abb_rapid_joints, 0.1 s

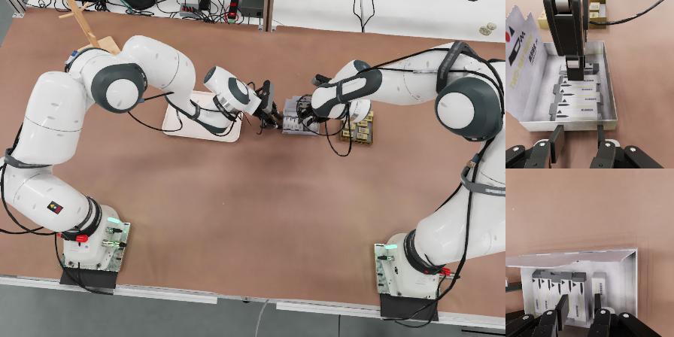R joints 14 28 19 -127 26 164 9, 480 -173 30, 3 31 -95, -3 -95 -31, 34. L joints -26 52 -26 -96 -69 165 119, 474 -73 21, -2 -71 -70, -100 3 1, 40. Camera -210 -8 1085, 41 2 -91, 9 -100 2
T_ROB_R: MoveAbsJ [14.2,27.7,19.3,-127.3,26.5,164.3,9.3], vmax, fine, tool0;
T_ROB_R: g_MoveTo 33.7;
T_ROB_L: MoveAbsJ [-26.2,51.7,-26.5,-96.4,-69.2,164.7,118.5], vmax, fine, tool0;
T_ROB_L: g_MoveTo 40.0;

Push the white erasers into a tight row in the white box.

T_ROB_R: MoveAbsJ [11.7,25.9,20.3,-129.1,27.1,163.3,7.0], vmax, fine, tool0;
T_ROB_R: g_MoveTo 34.4;
T_ROB_L: g_MoveTo 39.8;
